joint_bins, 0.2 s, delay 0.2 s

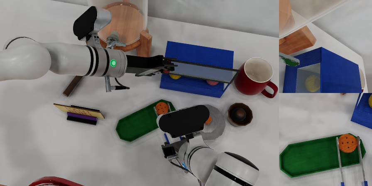R joints 22 105 -140 -111 -164 -79 227, 285 -100 48, 36 15 -92, 40 -91 0, 39. L joints -53 -90 142 73 77 21 -211, 433 -51 169, 33 -74 -58, -4 -63 78, 15. Camera 115 -27 754, 39 5 -92, 12 -99 0

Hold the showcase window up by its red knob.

130 127 127 128 129 129 130 141 128 128 128 128 128 128 128 29
